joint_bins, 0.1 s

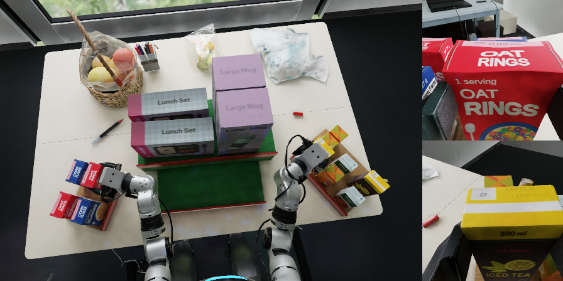R joints -44 -12 -22 5 18 44 -56, 372 -342 134, 49 -81 -33, -85 -53 4, 58. L joints -46 12 16 17 -10 24 70, 351 353 134, 29 94 -15, 95 -30 -3, 66. Camera 177 5 926, 31 -1 -95, -9 -100 -1

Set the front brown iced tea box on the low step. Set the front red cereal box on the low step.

128 128 128 129 127 126 128 134 128 128 128 128 128 128 128 162
